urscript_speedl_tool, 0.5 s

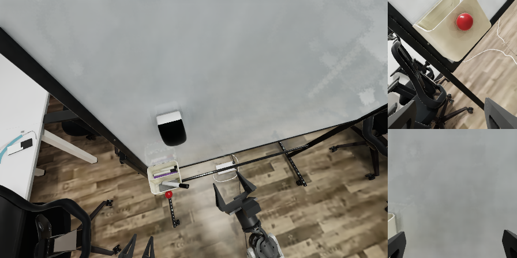R 122 550 87, -45 -11 89, 89 -1 45, 89. L -172 673 -96, 17 10 98, 73 66 -20, 63. Base. Camera 1588, 1 89 46, 100 -2 0

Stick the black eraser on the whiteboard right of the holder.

speedl(in_tool([0.181, -0.122, 0.066, -0.16, 0.20, 0.00]), a=5) # right
rq_move(2) # right
speedl(in_tool([0.126, -0.082, -0.021, -0.09, 0.30, 0.29]), a=5) # left
rq_move(86) # left
set_base([0.000, 0.000, 0.000])
